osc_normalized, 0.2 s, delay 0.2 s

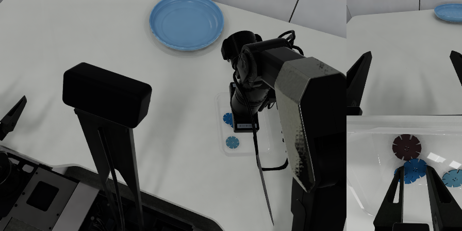R 297 -127 16, 8 5 -100, -91 -39 -9, 28. L 123 325 116, 100 -3 -3, -3 -100 -6, 97. Camera -92 -132 690, 45 18 -87, 37 -93 0

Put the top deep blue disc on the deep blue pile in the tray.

[-0.009, -0.007, 0.066, -0.071, 0.109, 0.000, 0.45, 0.000, 0.000, 0.000, 0.000, 0.000, 0.000, -1.00]
